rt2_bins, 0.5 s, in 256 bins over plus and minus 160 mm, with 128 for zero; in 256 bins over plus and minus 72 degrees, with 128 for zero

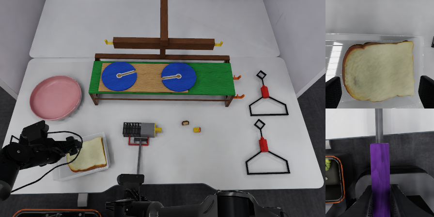R 73 82 34, 18 -1 -98, -4 -100 0, 18. L 230 301 130, 37 -20 -90, 24 -92 31, 80. Camera 13 6 849, 45 -2 -89, -1 -100 2

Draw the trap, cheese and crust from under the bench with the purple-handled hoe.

0 128 128 142 128 123 128 255 128 128 128 128 128 128 50
